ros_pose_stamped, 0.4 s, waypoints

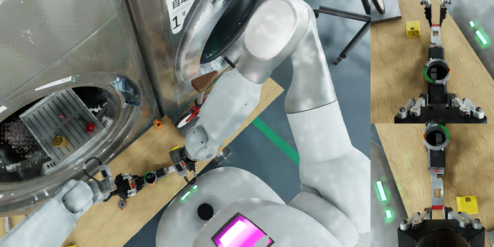R 298 -60 267, 6 16 -99, 95 -31 0, 24. L 357 120 260, -16 -48 -86, -95 31 1, 36. Camera 203 13 1180, 23 -20 -95, -66 -75 0
right_pose: {position: {x: 0.2981, y: -0.0595, z: 0.2666}, orientation: {x: -0.807, y: -0.584, z: -0.070, w: 0.049}}
right_gripper: {position: 0.0237}
left_pose: {position: {x: 0.3566, y: 0.1200, z: 0.2600}, orientation: {x: 0.566, y: -0.782, z: 0.150, w: 0.213}}
left_gripper: {position: 0.0359}

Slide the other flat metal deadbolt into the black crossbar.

right_pose: {position: {x: 0.3088, y: -0.0262, z: 0.2672}, orientation: {x: -0.800, y: -0.593, z: -0.072, w: 0.050}}
right_gripper: {position: 0.0080}
left_pose: {position: {x: 0.3567, y: 0.1194, z: 0.2604}, orientation: {x: 0.568, y: -0.781, z: 0.151, w: 0.210}}
left_gripper: {position: 0.0200}
